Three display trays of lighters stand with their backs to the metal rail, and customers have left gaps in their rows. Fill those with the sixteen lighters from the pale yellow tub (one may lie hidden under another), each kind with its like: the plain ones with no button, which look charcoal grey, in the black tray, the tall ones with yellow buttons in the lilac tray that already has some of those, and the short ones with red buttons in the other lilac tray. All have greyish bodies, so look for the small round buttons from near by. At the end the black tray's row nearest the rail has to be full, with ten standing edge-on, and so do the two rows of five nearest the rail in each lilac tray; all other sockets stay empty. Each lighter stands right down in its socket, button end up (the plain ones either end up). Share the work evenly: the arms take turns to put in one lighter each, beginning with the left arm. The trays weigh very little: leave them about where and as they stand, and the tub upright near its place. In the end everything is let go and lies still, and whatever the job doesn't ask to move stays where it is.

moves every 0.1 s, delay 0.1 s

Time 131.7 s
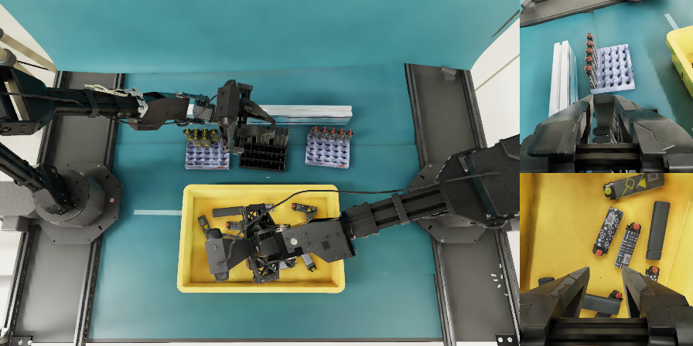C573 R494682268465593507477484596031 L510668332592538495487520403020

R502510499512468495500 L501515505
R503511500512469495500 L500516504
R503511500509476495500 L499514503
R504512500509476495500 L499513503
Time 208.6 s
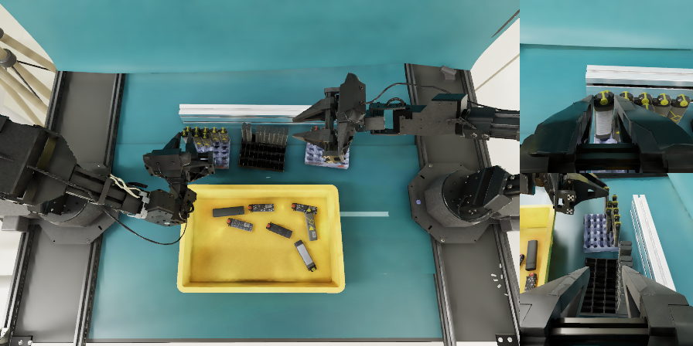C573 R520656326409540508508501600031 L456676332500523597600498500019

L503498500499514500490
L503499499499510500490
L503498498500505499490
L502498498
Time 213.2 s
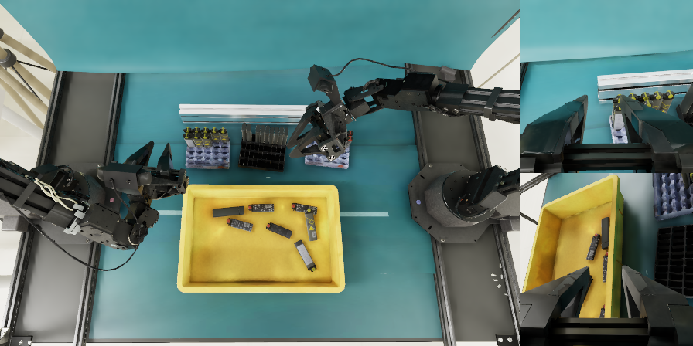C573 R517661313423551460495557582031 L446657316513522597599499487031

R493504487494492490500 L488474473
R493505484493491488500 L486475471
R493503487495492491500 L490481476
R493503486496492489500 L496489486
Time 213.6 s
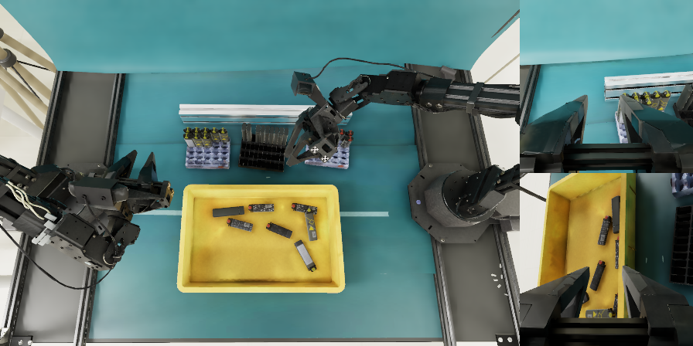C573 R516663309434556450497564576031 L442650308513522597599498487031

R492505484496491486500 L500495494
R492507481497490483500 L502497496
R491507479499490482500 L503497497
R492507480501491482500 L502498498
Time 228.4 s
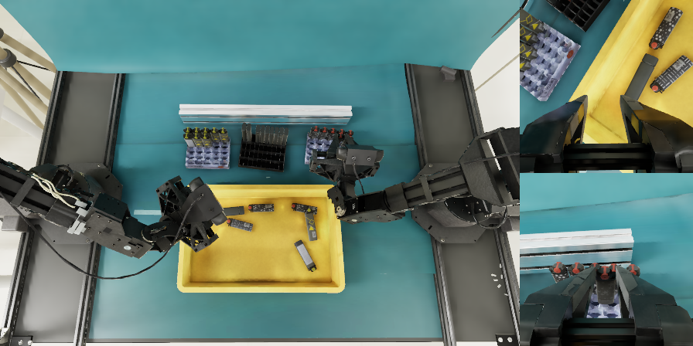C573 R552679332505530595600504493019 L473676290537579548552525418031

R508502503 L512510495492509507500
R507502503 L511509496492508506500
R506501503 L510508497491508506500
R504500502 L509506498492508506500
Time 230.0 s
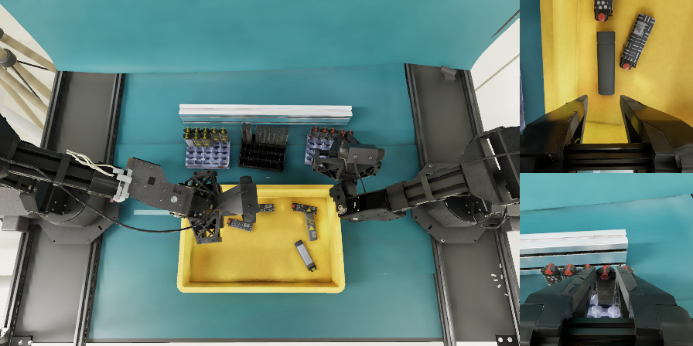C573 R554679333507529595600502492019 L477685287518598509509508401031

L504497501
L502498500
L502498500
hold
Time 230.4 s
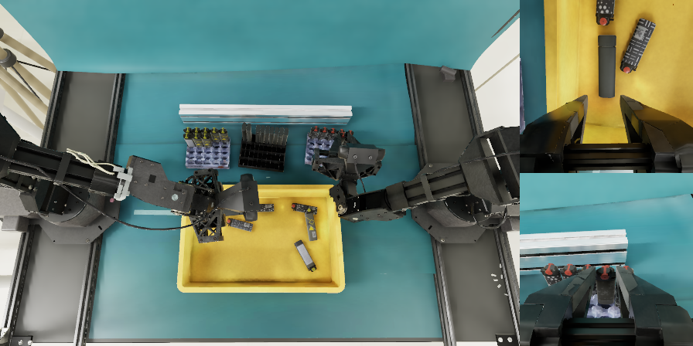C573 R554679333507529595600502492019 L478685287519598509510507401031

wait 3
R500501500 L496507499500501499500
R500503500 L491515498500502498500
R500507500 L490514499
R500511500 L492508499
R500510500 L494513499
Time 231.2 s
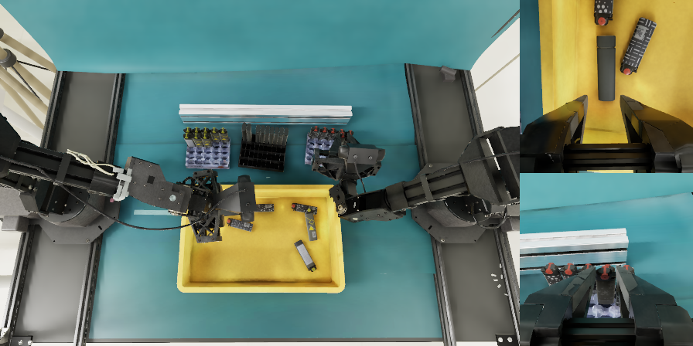C573 R554680333507530595600503492019 L478687287522597508508507401031

R500506500 L495519499
R499504500 L494524499
R500503500 L494523499
R499503500 L494520499
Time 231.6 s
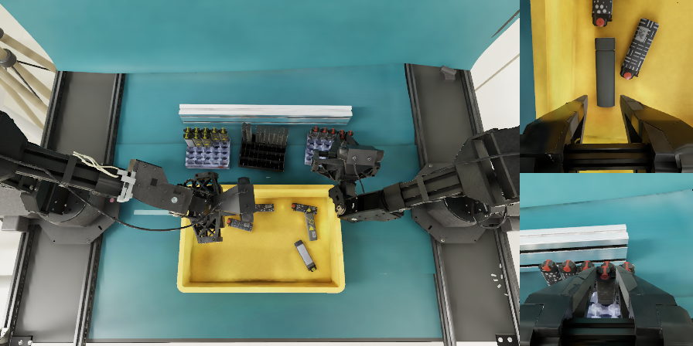C573 R554681333507530595600503492019 L478692287523597508508507401031

R499503500 L493517499
R500502500 L493517499
L493516499
L492516499
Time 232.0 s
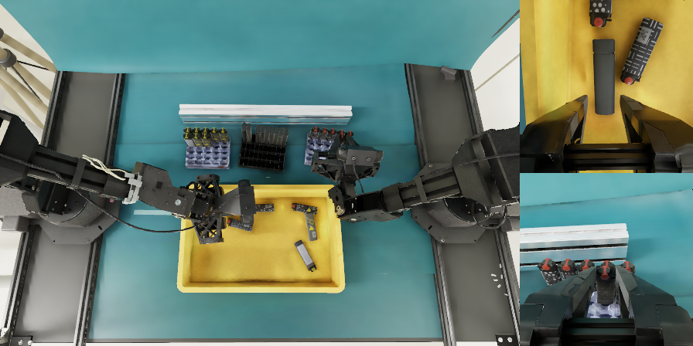C573 R554682333507530595600502492019 L478696287523597508508507401031

L492514499
L492512499
L493509499
L493508499
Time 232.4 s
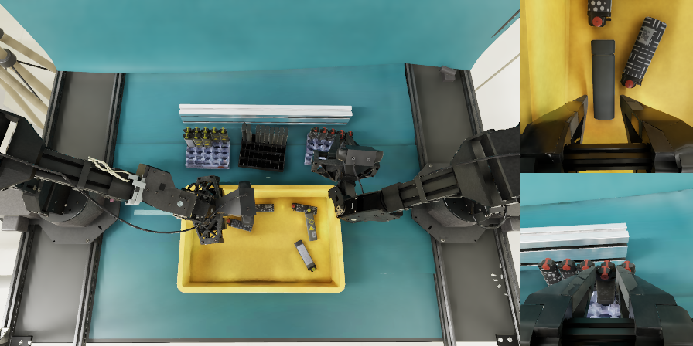C573 R554682333507530595600502492019 L478698287523597508508507401031

L492507499
L492507499
L494505499
L496503498
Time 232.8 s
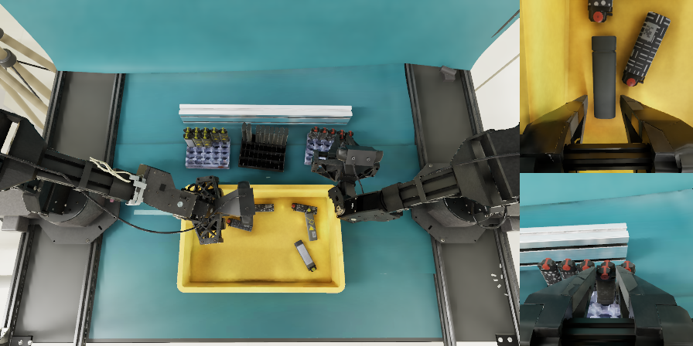C573 R554682333507530595600502492019 L477699287522597509508507401031

L496503499
L496503499
L496503499
L496503499
L496503499
L496503499
L496503499
L496503499
L496503499
R500500500500500500514 L496503499500500501476
R500500500500500500514 L496503499500500501476
R500499500500500500510 L497503500501500501487
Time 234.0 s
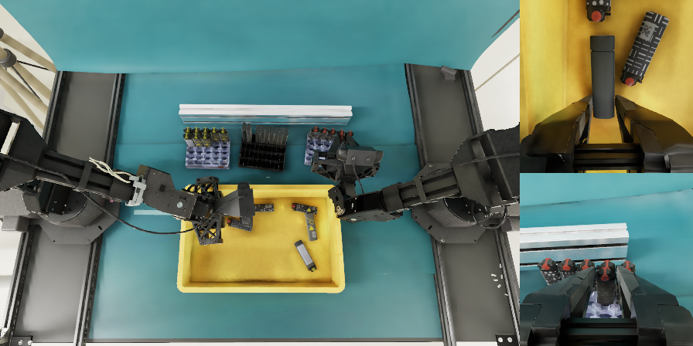C573 R554682333507530595600502492025 L477699287522597508508507401021

L497502500500500501488
R501492492 L497490501500500501488
R503485484 L497478501500500502488
R506479474493499501500 L507480490
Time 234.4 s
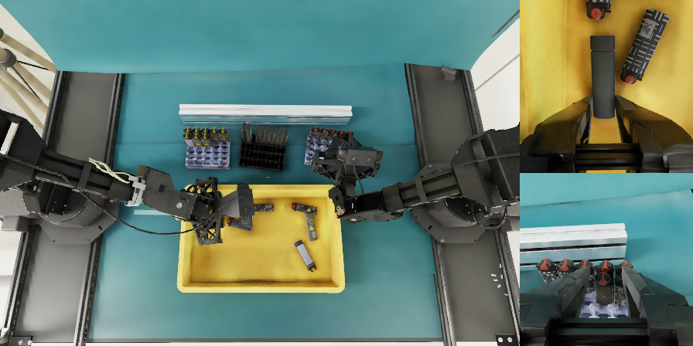C573 R554681331508529595600502491031 L475698287519598509508508401020

R509477467486498501500 L522484479
R509482474487498502500 L521490478
R509485473488498502500 L519495478
R511484469487498501500 L521496478
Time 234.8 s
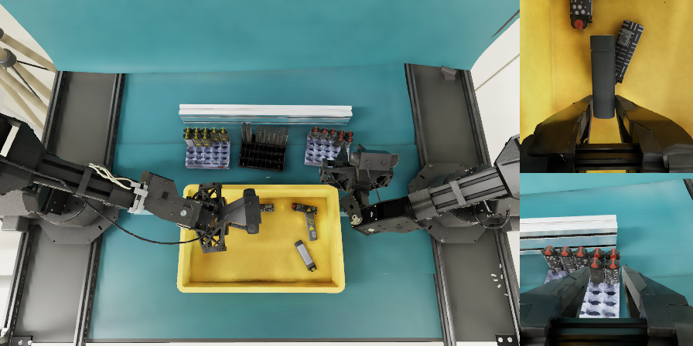C573 R557674323506541591600502493031 L480695282519598509508508401020

R511483466486497500500 L523496477
R511482465486497501475 L522495476
R511482464486498501475 L523495476
R510481464487498501486 L522495476
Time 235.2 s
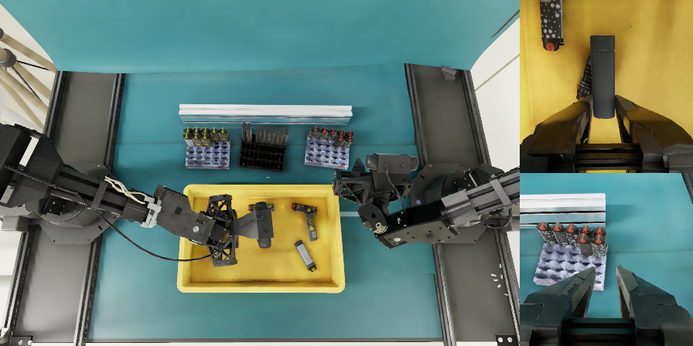C573 R561669312504555583600500495012 L486695275519598509508508401020

R509482463486497501500 L516495483
R509482461485497502500 L510495491
R509483462485497502500 L507496497
R509483462485497501505 L506499498
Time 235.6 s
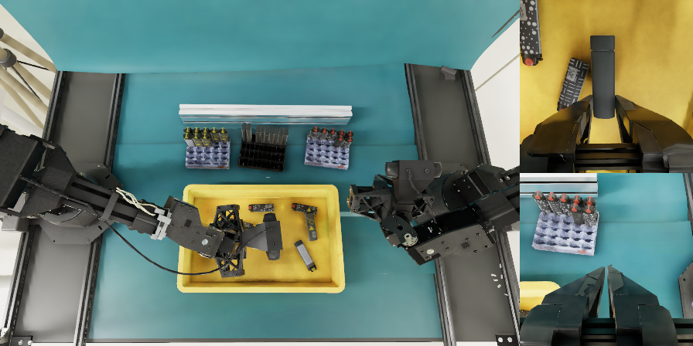C573 R566664299501568573600500498001 L489695270519598509508508401020

R509483460483497501505 L506504498
R507487468486497501500 L506503498
R507490468487497501500 L505504499
R508493465488497501500 L503504499
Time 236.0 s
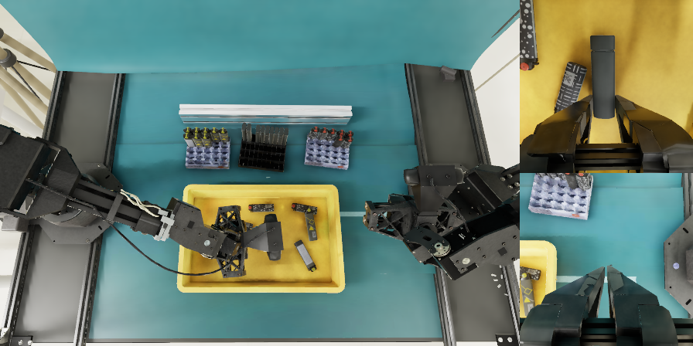C573 R570659287500580560600500500001 L490698270519598509508508401020

R504495473491498501500 L502503499500500498514
R501496485495498501500 L502500500500500499513
R498497494 L502498499500500499510
R497497496 L501498499
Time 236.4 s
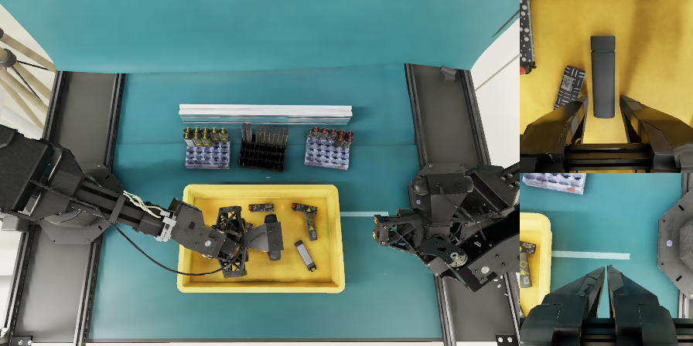C573 R572659281499584554600500502001 L490699270520598509508508401031

R497497497 L501498499
R497497497 L501498499
R497498497 L501498499
R498498498 L501498499
L501491499
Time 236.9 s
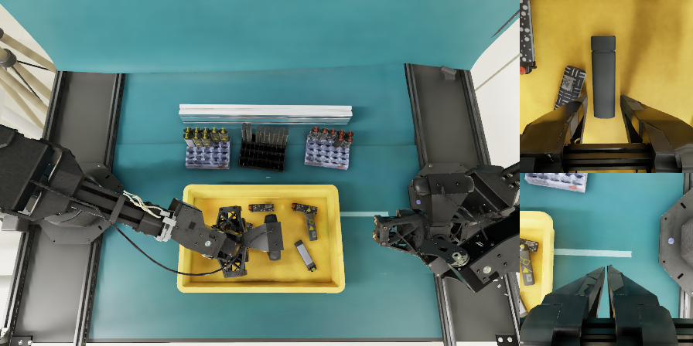C573 R572658280498585553600501502001 L490699270520598509508508401031

L501483499
L508480499498500506500
L517477499496500511500
L521483502496499515500
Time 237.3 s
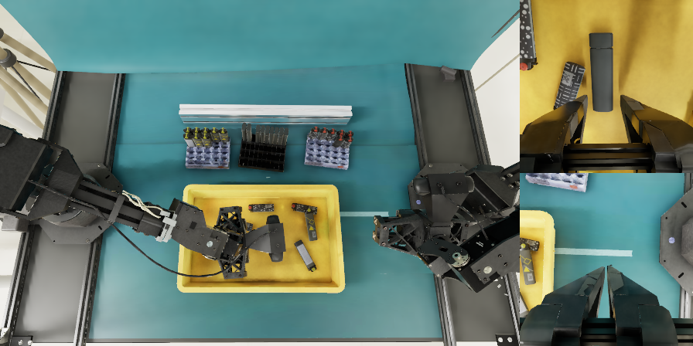C573 R572658280498585553600501502001 L492694268513599508506507400031

L521491506496497518500
L521494506496497518500
L521493505496498518500
L514494504497499511500
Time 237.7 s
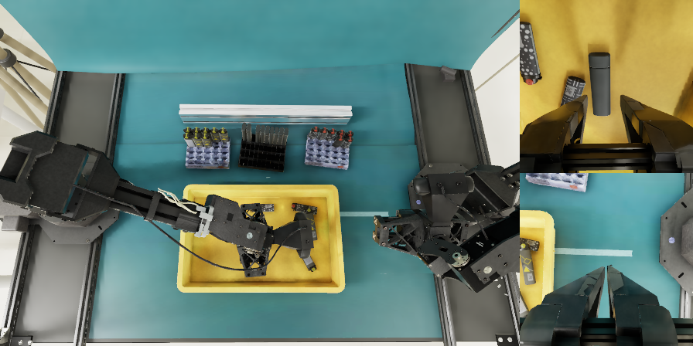C573 R572658280498585553600501502001 L498693269490599504507505400031

L513494505497499510500
L514493504497499510500
L514493505497499511500
L511493505498499506500
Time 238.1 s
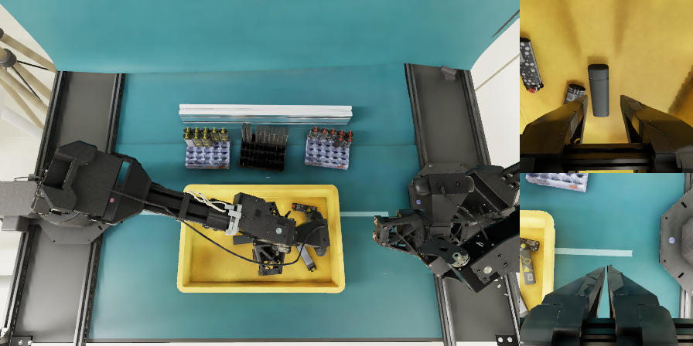C573 R572658280498585553600501502001 L501693269478598502507503400031

L510493505498499505500
L510493504497499506500
L510493505497499507500
L511492505497499507500
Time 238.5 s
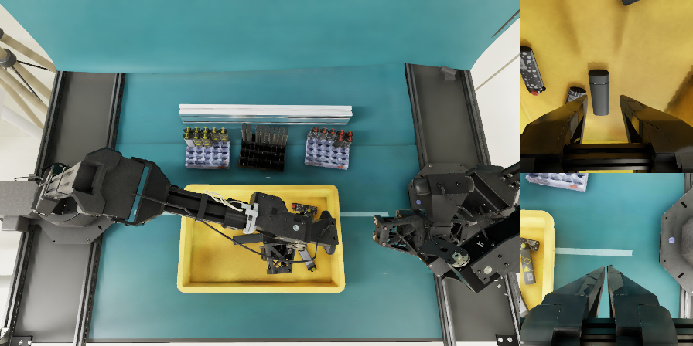C573 R572658280498585553600501503001 L504692270468595500508502400031

L510492505498499505500
L507492505498499503500
L505493504
L504493504
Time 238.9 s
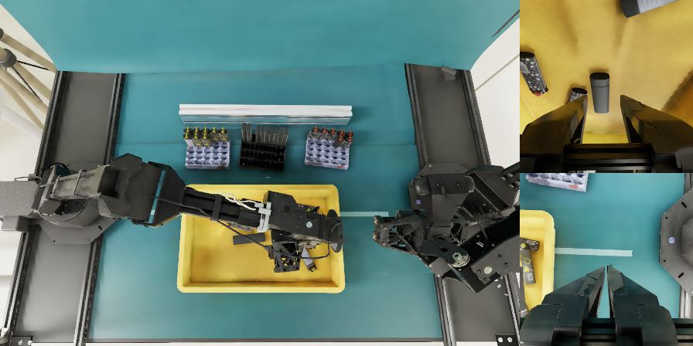C573 R572658280498585553600501503001 L505692270462593499508502400031

L504493504
L504493504
L503494504
L502496503
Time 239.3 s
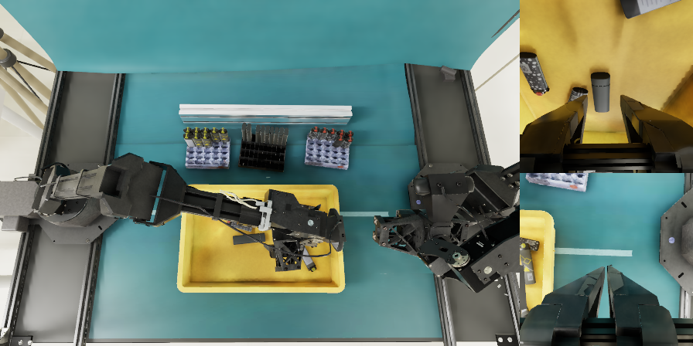C573 R572658280498585553600501503001 L506691271462593498509501400031

L501497501
L501497500
L500497499
L500497499
L500497499
L500497499
L500497499
L500498499
L500498499
hold
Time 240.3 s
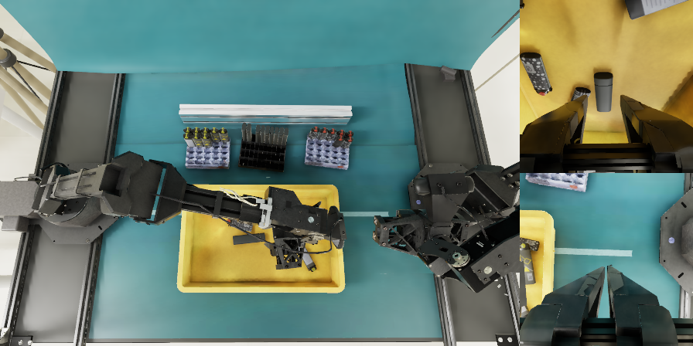C573 R572658280498585553600501502001 L506691271463593497509501400031

hold
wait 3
L497505500
L495510501499499500500
L495516501
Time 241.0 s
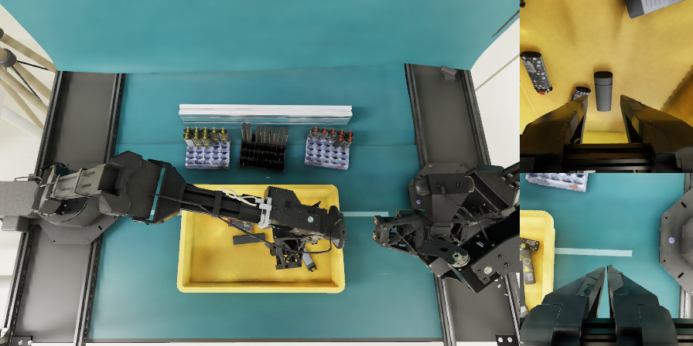C573 R572658280498585553600501502001 L506691271463593497509500400031

L497516501
L498515500
L498515501
L497516501
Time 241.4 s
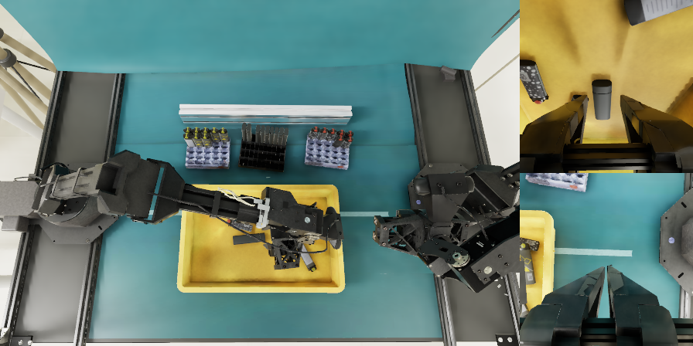C573 R572658280498585553600501502001 L506694271465594496509499400031

L496518501
L495519501
L495521501
L495519501500500503500
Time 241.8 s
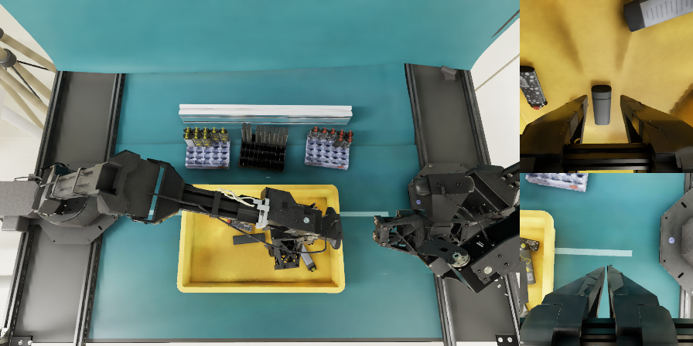C573 R572658280498585553600501502001 L506696271466594496509499400031

L495518501500500503500
L494515501501500504500
L495514502501500504500
L495514501501500504500
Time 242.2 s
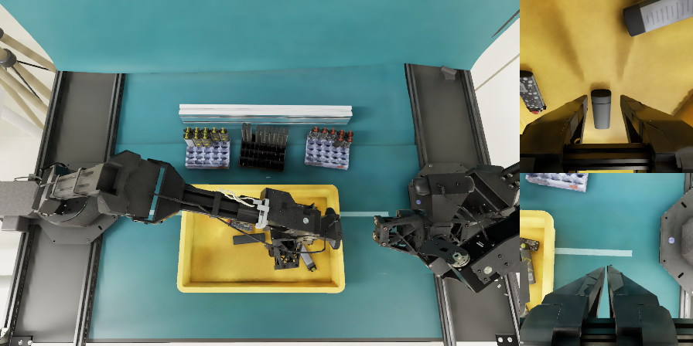C573 R572658280498585553600501502001 L506697271466594496509499400031

L495513501500500503500
L496510501
L497506501
L498504501
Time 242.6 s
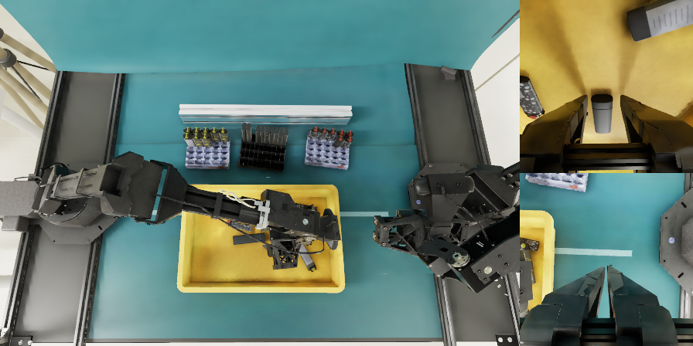C573 R572658280498585553600501503001 L505699271464593496509499400031

L499502501
L499502501
L499502501
L499502501
L499502501
L499502501
L499502501
L499502501
L499502501
L499502501
L499502501501500501476
L499502501501500501476
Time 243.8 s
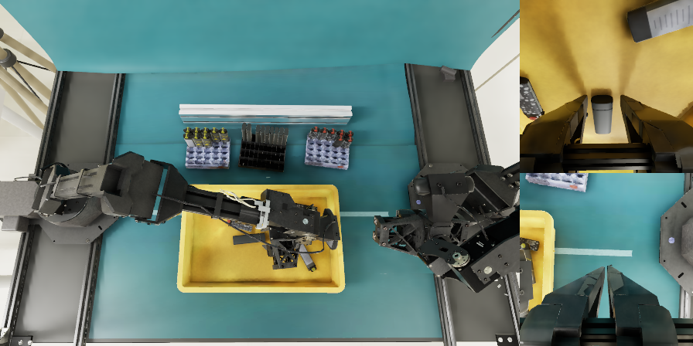C573 R572658280498585553600501503001 L505699271464593496509499400022

L500502499500500500486
L500502499500500500488
L500502499500500500488
L500502499500500500488
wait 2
L500489499
L500477499
L499462504499500493490
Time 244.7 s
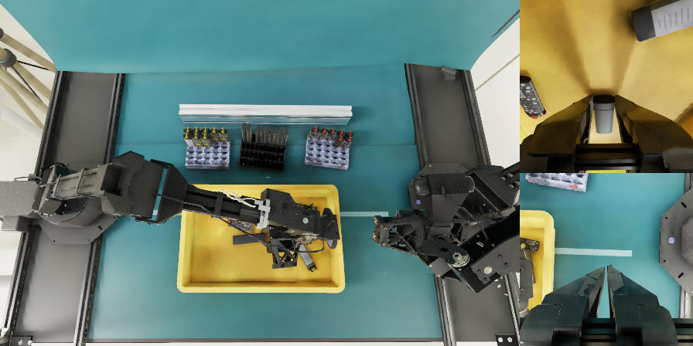C573 R572658280498585553600501503001 L504699271463593496509500400020

L501448508497500484490
L496437520496500477490
L491435532496500475490
L485441543496499476490
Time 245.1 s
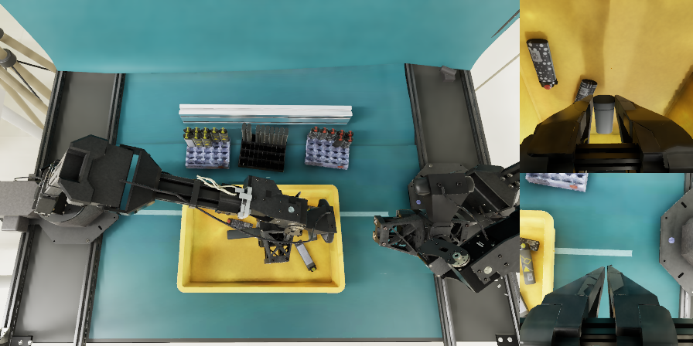C573 R572658280498585553600501503001 L501684276479598493507495400020

L482447548496499476490
L483457544496499479490
L485465538497499482490
L486470533498500484490
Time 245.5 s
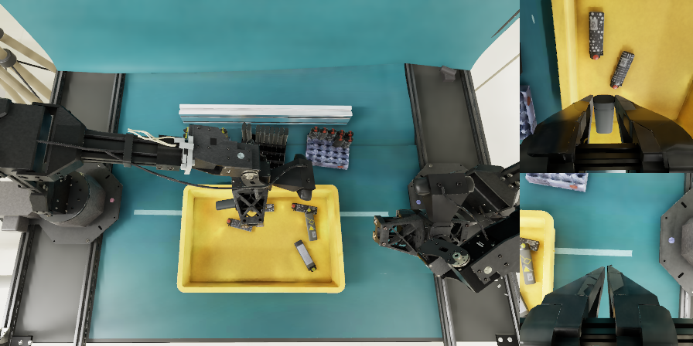C573 R572658280498585553600501503001 L494671292502599489505489401020

L491478521498500488490
L492479522498499488490
L489480526497500486490
L487476534497500483490
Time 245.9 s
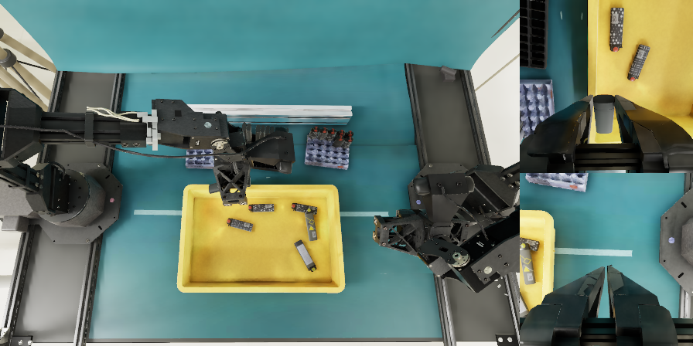C573 R572658280498585553600501503001 L490667299513598487503486401020

L492481525498498488490
L493483524498498487490
L491485525497500484490
L491484528497499484490
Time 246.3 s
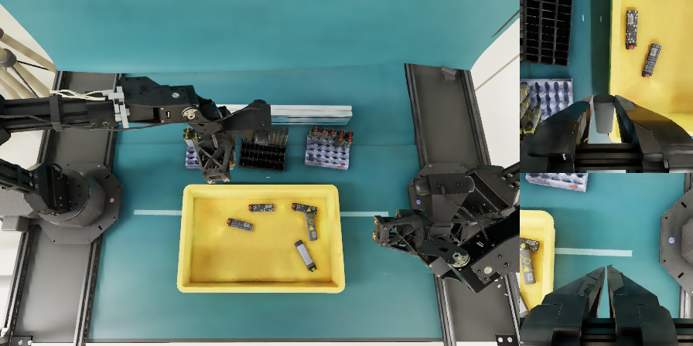C573 R572658280498585553600501503001 L486663309527595484500483401020

L492486529497498484490
L494489523497499484490
L495490520497499484490
L498491513498498489490
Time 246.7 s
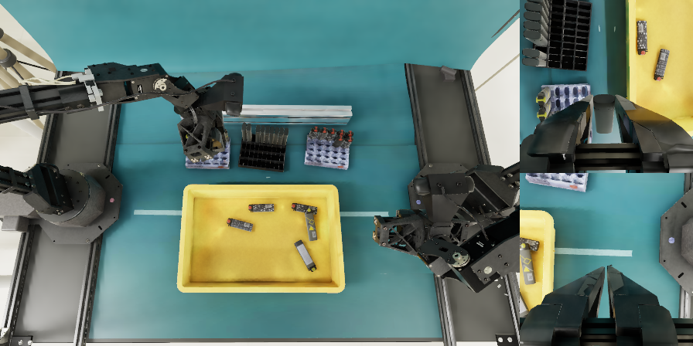C573 R572658280498585553600501503001 L482660319546587480496480402020

L500493511498499489490
L501495509497500487490
L500495511497499487490
L500494511497498489490
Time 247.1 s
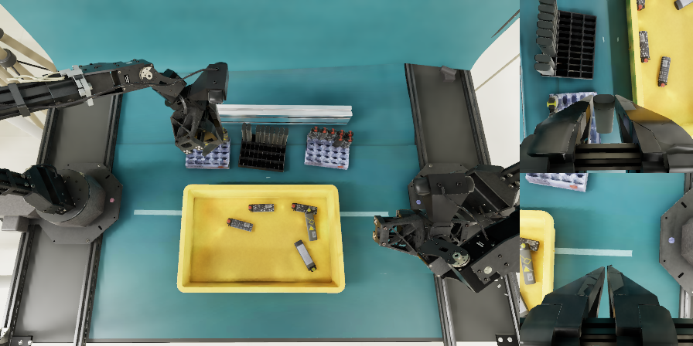C573 R572658280498585553600501503001 L481660322556580478493478403020

L502495508497498487490
L503497507497499484490
L502498507497498485490
L503497506496498484490
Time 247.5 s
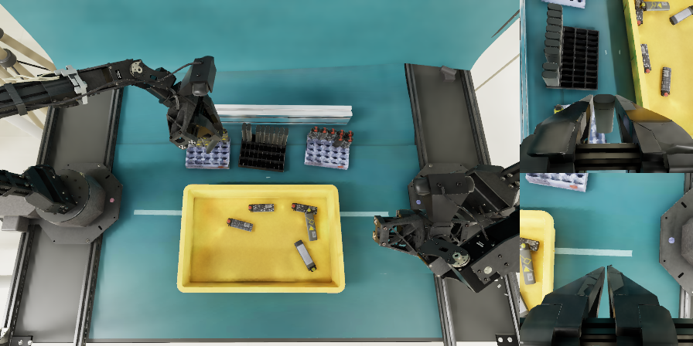C573 R572658280498585553600501503001 L480661325568570476489478403020

L504497504495498482490
L504497502496498488490
L503499502497498495490
L503500500498499498490
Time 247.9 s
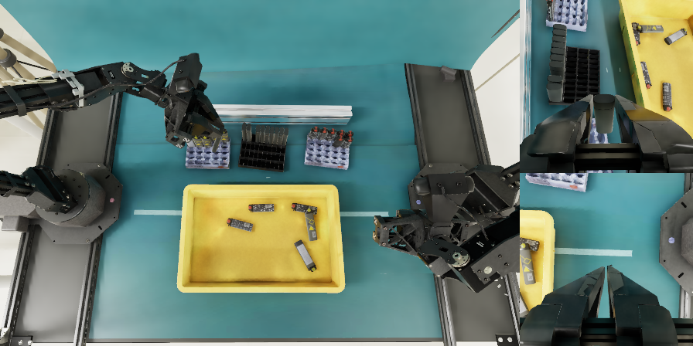C573 R572658280498585553600501503001 L481660326577559475486477404020

L502499500
hold
L502499501
hold
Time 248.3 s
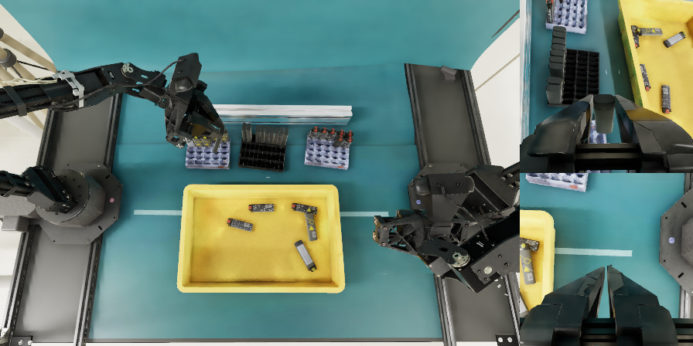C573 R572658280498585553600501503001 L481660325578558475486477404020

hold
hold
hold
hold
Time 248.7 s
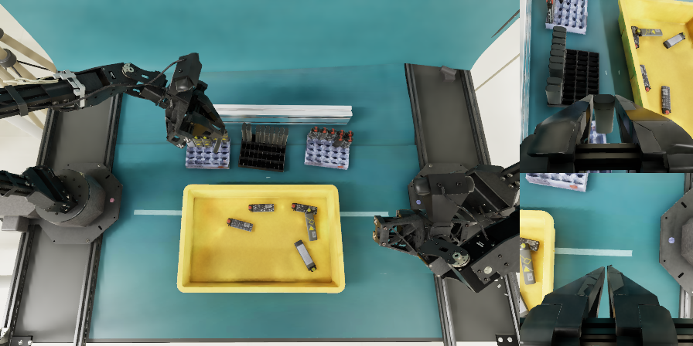C573 R572658280498585553600501503001 L481660326578557475487476404020

hold
R487500503 L511499503504499495490
R474501505 L521499506509498490490
R462504507 L521500504509498491490
R458508508 L515502498506499493490
R457510508 L511502496504500495490
